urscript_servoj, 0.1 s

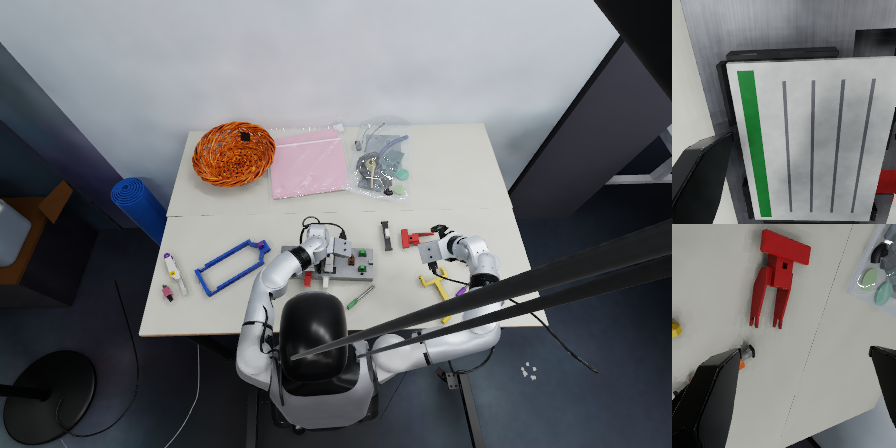R joints -112 -102 115 20 17 -32 50, 316 -316 175, 54 17 -82, 78 25 57, 62. L joints -97 10 -85 47 -13 41 -68, 334 7 45, 0 -1 -100, -100 10 0, 78. Camera -104 -33 1046, 49 -1 -87, -5 -100 -2
servoj([-1.9507, -1.7866, 2.0017, 0.3463, 0.3047, -0.5517, 0.8809]) # right
rq_move(61) # right
servoj([-1.6884, 0.1760, -1.4797, 0.8165, -0.2311, 0.7205, -1.1827]) # left
rq_move(13) # left

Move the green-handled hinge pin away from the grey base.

servoj([-1.9559, -1.7921, 1.9994, 0.3187, 0.2941, -0.5302, 0.8824]) # right
rq_move(65) # right
servoj([-1.6937, 0.1864, -1.4728, 0.8078, -0.2339, 0.7189, -1.1881]) # left
rq_move(0) # left
